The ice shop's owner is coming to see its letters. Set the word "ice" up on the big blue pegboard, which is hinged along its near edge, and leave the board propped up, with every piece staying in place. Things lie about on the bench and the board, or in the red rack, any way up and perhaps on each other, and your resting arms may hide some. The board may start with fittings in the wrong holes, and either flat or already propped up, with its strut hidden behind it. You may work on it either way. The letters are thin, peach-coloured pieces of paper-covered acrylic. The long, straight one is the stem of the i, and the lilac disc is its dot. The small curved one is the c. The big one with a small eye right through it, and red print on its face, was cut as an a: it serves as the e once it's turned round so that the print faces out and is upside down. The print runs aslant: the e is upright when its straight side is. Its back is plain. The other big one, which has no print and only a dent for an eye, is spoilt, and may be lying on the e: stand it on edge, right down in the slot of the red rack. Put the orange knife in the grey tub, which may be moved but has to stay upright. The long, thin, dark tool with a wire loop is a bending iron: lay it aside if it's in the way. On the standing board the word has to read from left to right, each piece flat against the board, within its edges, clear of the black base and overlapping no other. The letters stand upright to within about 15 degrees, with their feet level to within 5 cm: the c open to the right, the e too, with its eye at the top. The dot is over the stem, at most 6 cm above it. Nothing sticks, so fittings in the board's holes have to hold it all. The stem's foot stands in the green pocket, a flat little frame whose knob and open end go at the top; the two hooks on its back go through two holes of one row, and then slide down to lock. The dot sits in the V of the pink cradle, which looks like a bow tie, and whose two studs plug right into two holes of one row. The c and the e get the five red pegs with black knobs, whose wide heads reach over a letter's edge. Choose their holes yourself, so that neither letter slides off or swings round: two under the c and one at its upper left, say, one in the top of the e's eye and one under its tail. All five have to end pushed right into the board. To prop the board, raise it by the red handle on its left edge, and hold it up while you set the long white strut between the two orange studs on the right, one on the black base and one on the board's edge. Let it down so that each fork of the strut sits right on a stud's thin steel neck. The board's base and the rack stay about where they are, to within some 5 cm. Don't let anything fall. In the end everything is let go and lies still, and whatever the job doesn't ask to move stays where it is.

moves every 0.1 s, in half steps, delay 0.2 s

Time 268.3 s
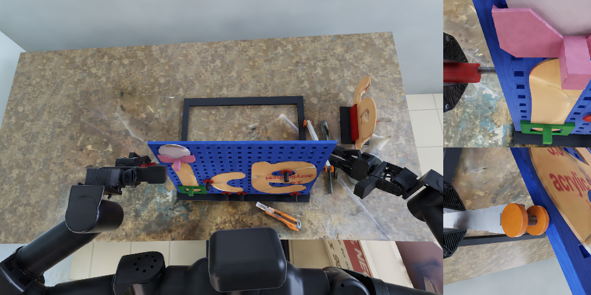C572 R567736320429547552501426567020e629676214 L415712302500594534499534406022e367655214

R500498502 L500502506
L500502506
L500502506
R500498502498500500490 L500502504
R500496502 L500502504
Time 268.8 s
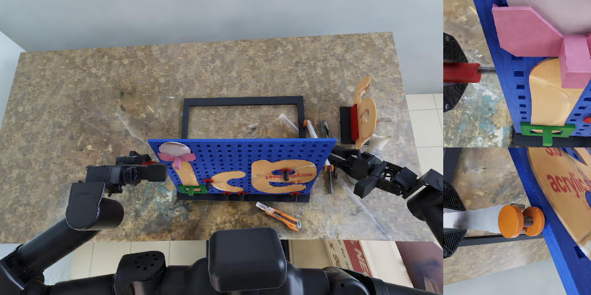C572 R567736320429547552501426567020e629676214 L415712304500594534499534406022e367654215

L500502504
R500498502 L500502504
L500502504
hold
L500502504
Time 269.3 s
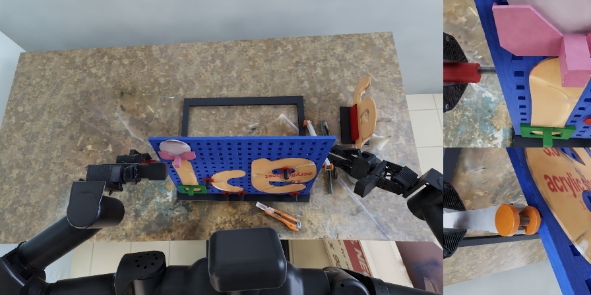C572 R567736320429547552501427568020e629675214 L415712305500594534499534406022e366655217

L500502504
R500498502498500498490 L500502504e500496504
R500498502 L500502504
R500498502 L500502504
hold
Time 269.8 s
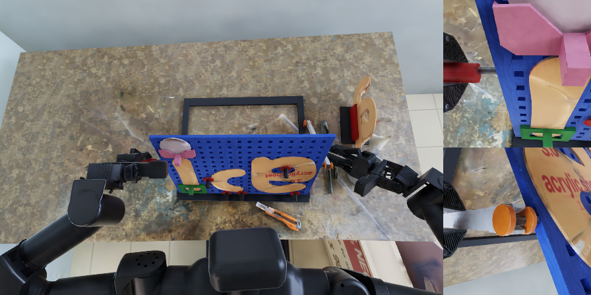C572 R567736321429548551500427569020e629675214 L415712306500594534499534406022e366656218

L500502504
L500502504
R500498502 L500502504
L500502504
L500502504
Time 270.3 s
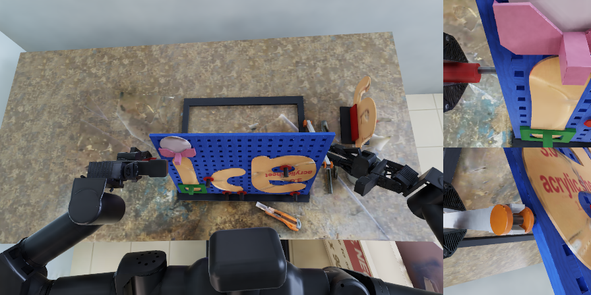C572 R567735321429548551500427569020e629675214 L415713307500594534499534406022e366656219

R500498502498500500490 L500502506
L500502506
L500504504
L500502504
L500502504
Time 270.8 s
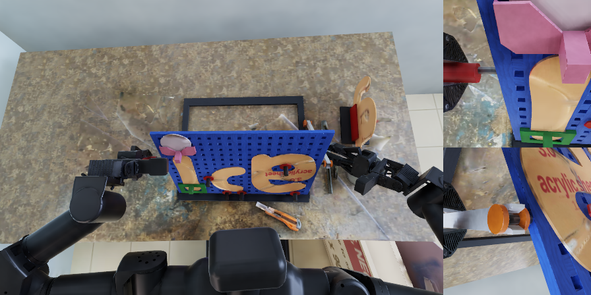C572 R567735321429549551500428569020e629675214 L415713308500594534499534406022e366657220

L500502504
L500500500
hold
hold
hold
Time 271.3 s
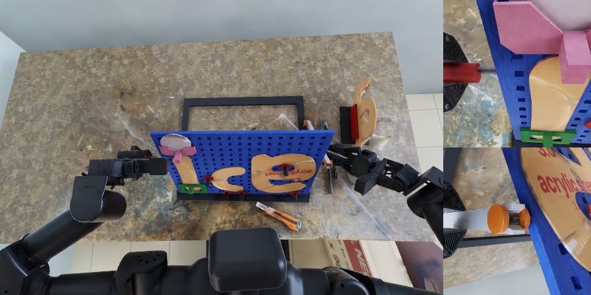C572 R567735321429549551500428569020e629675215 L415713308500594534499534406022e366657221

hold
R500500500500500500524 L500500500500500500524
R500500500500500500524 L500500500500500500524
R500500500500500500520 L500500500500500500521
R498500500500500500508 L500500502500500500509
hold
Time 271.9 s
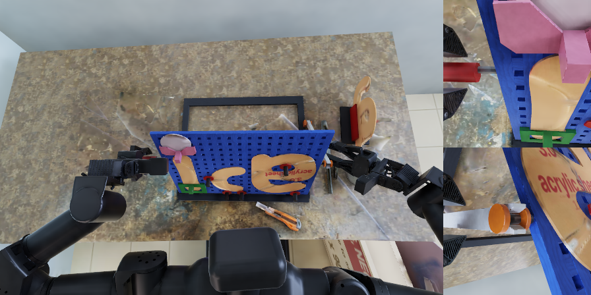C572 R568735321429549551500428569041e629675215 L415713308500594533499533406043e366657221

hold
hold
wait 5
R517488487 L500482494
R533476476 L499464488
R539480470492508498524 L497450486
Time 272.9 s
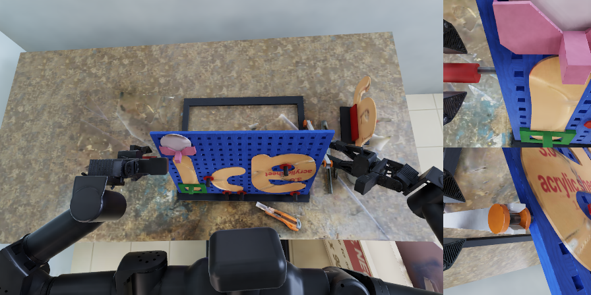C572 R569734320429549550500428570042e628675211 L415712307500595532499532405044e366657219

R535492470482514497524 L495446486502500496500
R520504467472518495519 L483440487501500488500
R512512465466522494507 L471434487503500482500
R502512462464522492500 L463426488505496480500
R498512460466522492500 L461426488505496478500
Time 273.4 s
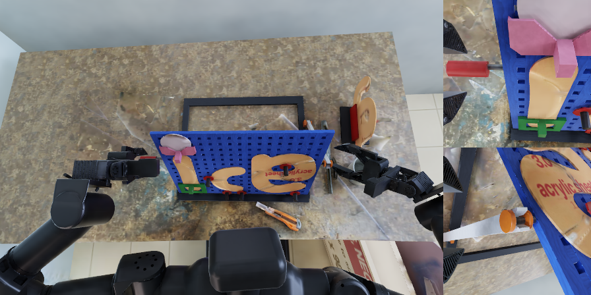C572 R576734313437561548508443582066e627674202 L414701302509595531500531405044e367653212

R494510458468522494500 L463430486503498478500
R492512456466520494500 L461432484503496478500
R490512454468520494500 L476458491503496486500
R488510455470520491500 L488484499
R485512447468522492500
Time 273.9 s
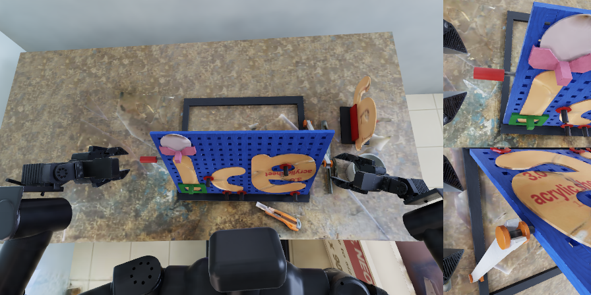C572 R575737303451578538523470592066e626672196 L406686299524591533508532406044e369651200

R481510445468522492500
R477510439468520492500
R475510439470520491500
R471510441473514489500
R467508443475510489500
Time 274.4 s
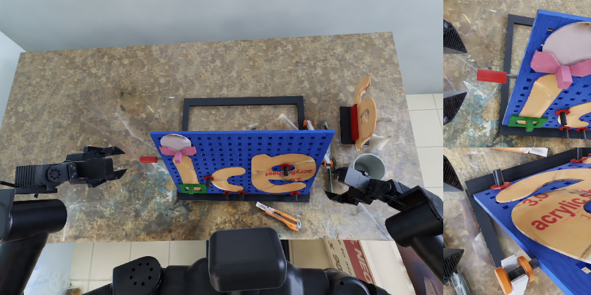C572 R571741287463591521542496591066e627671201 L406686299525591533508532406044e370652198

R459508448477504489500
R456510452479498489500
R452510462483490489500
R450510468486486491500
R441512473488484491500
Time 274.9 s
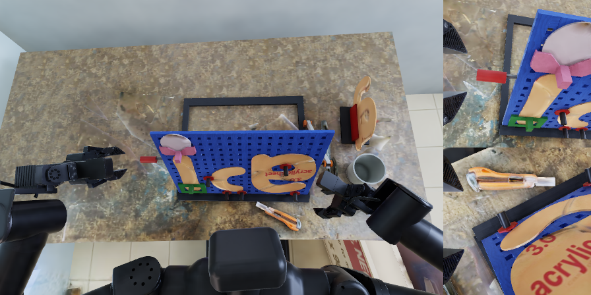C572 R561745273472596502545511589066e628670220 L406686299525591533508532406044e370652198

R435516473487482489500
R431520475487480487500
R431524475487482485500
R433528477489486480500e417458640
R437530483493490478500e400444629
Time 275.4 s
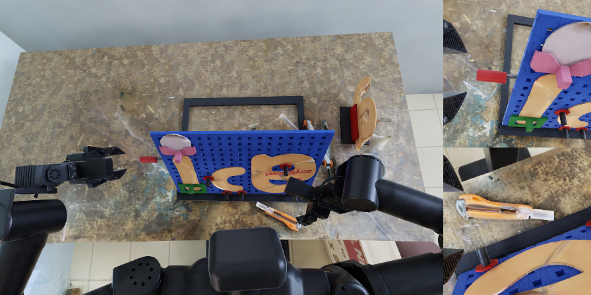C572 R544748266484598489533516593066e619665251 L406686299525591533508532406044e370652198

R456534492499494474500
R462538496501498472500
R470542499501502470500
R476546503505506470500
R484550509506508468500
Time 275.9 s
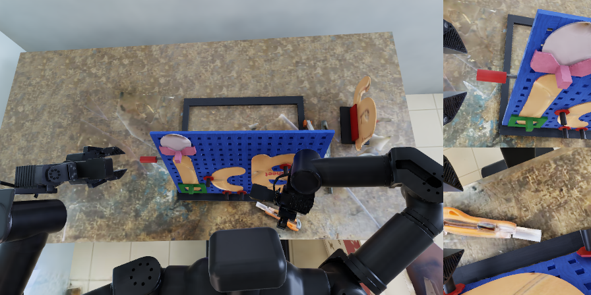C572 R531756263505599486532512594066e594656278 L406686299525591533508532406044e370652198

R490554510508510466500
R496536508505506480500
R502516502502502492500
R504504502
hold
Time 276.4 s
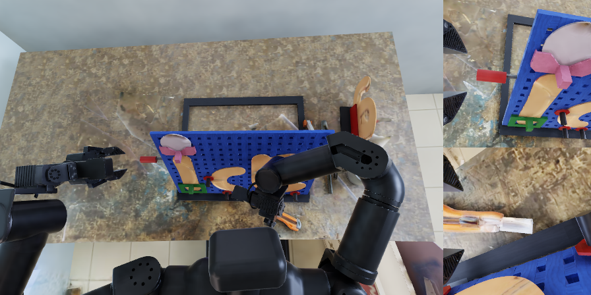C572 R528765265524597490538500592066e572656289 L406686299525591533508532406044e370652198

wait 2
R510528498
R518556493500502500500
R519556487
R513544487
R506530494
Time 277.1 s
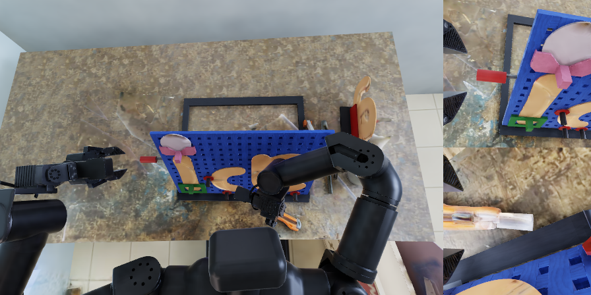C572 R531773264524597491539499592066e573659289 L406686299525591533508532406044e370652198

R506522492
R506514494498502500460
R508512494498502498460
R510506492496504498460
R508504492498502498462
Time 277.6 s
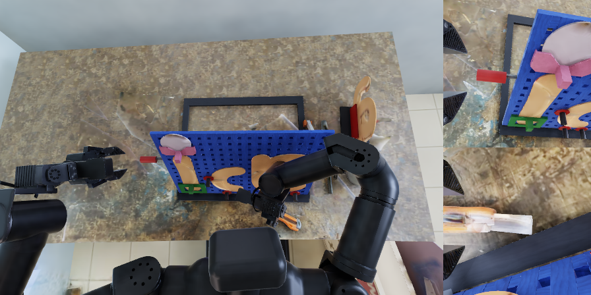C572 R530776264523597491539499592039e573663290 L406686299525591533508532406044e370652198

R510500490498502498465
R508500492498502498465
R508502494498502498465
R506502498
R504502498
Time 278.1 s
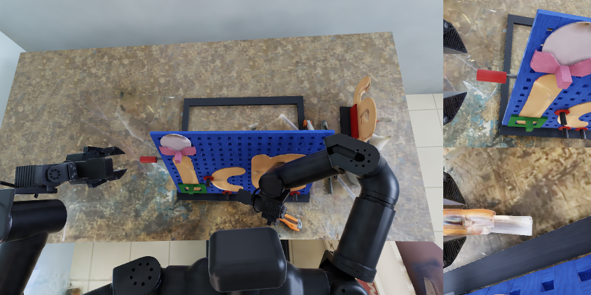C572 R531776263523597491539499592037e574663289 L406686299525591533508532406044e370652198

R504502498
R504504498
R504504498
R506502498
R506502498
R506504498
R504498498510500504517
R502490498522498507517
R500494492529496511515
R498502496531496517506
R501508488515498511500
R505510484
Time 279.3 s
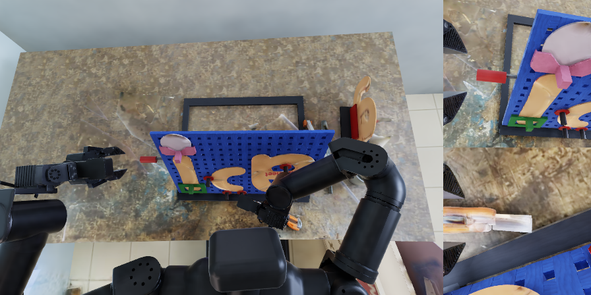C572 R530775265516598512538483591052e578663288 L406686299525591533508532406044e370652198

R500506496498500500460
R500504498498500500460
R500502500500500500460
R500502498500500500466
R500502498500500500466
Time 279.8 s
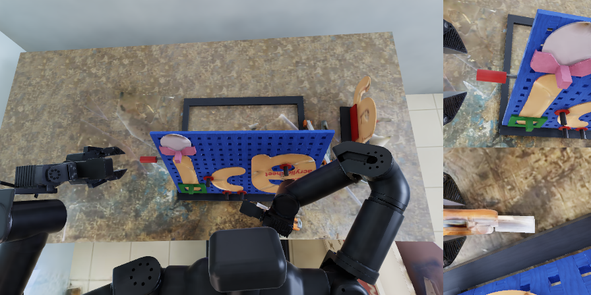C572 R530776263514598512538483591036e581665287 L406686299525591533508532406044e370652198

R500502498500500500466
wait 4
R500504498498500500516
R500506498498500500516
R500504500500500500514
R502502498500500500506
R500502498500500500460
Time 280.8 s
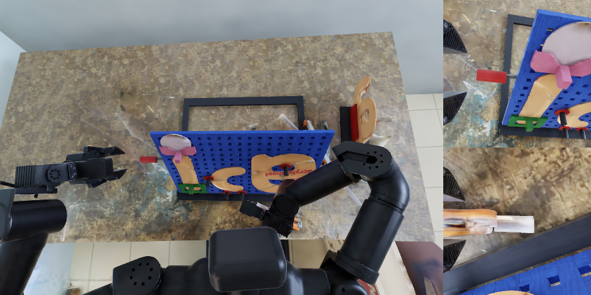C572 R530777263514598512539483591049e581666287 L406686299525591533508532406044e370652198

R500502498500500500460
R500502498500500500460
R500500498500498500464
R500500498498498500464
R500500498498500500464
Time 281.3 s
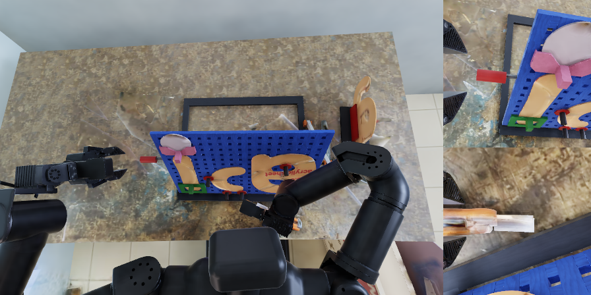C572 R530777263514598512539483591038e581666287 L406686299525591533508532406044e370652198

hold
hold
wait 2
R502486500
R504470498
R504462498
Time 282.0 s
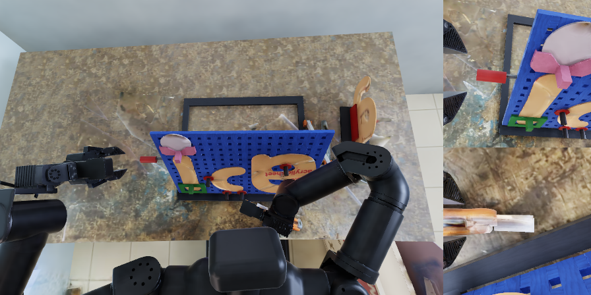C572 R531775263515598511539484591038e582664287 L406686299525591533508532406044e370652198

R504460500
R502476502
R498490504
hold
hold
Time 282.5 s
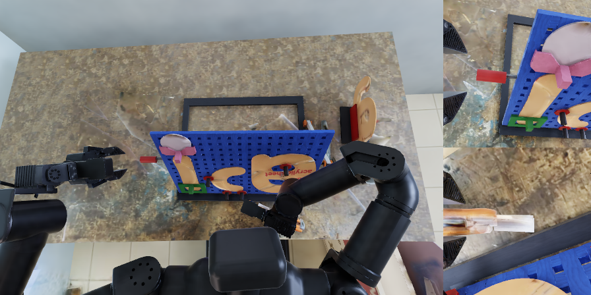C572 R531770263514598511539484591038e586659284 L406686299525591533508532406044e370652198

R512478497496496508490
R524458495491494516490
R530450501489496523490
R528450507491498522490
R531452511493500520490
R533454512495502520490
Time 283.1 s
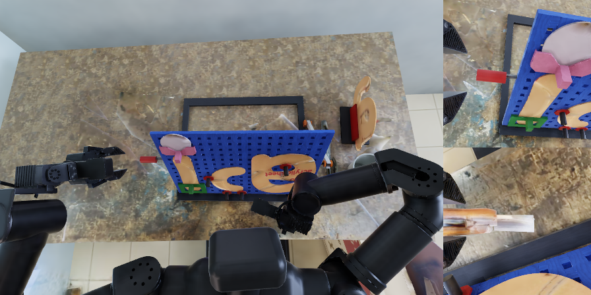C572 R537761261501600502536498593038e602657271 L406686299525591533508532406044e370652198

R535458516497504522490
R537460516499506522490
R539462518501510520490
R543462520501512518490
R547462522503518520490
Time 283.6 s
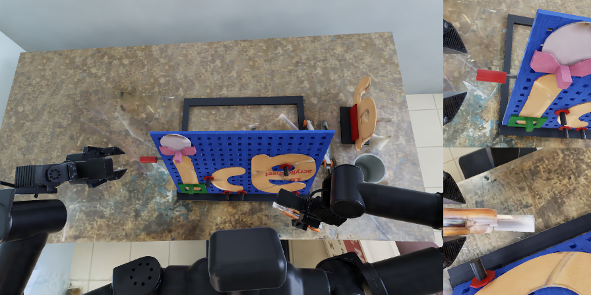C572 R546751263483598498538509592038e622663243 L406686299525591533508532406044e370652198

R551462524505522520490
R559460523507526518490
R565458525507530518490
R569456527511532518490
R573456525513534517490
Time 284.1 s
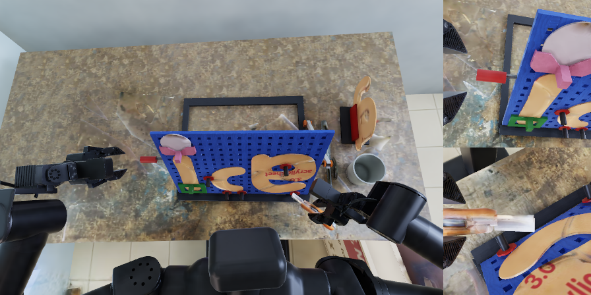C572 R561742268467594504553515583038e627677212 L406686299525591533508532406044e370652198

R575462520513532515490
R577470522513530513490e467486401
R583472526513526511490e468478415
R591474526514526509490
R602474531519524511490
